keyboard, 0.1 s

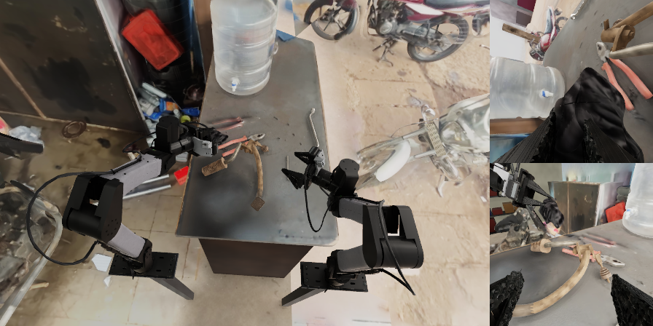R 175 761 477, -82 11 57, 57 5 82, 83. L -107 746 587, 65 37 66, -1 88 -48, 23. Camera 922, 2 85 53, 100 -2 0

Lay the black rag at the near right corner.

R> s1 L> d13 r20 s5 i3 e4 l2 x23
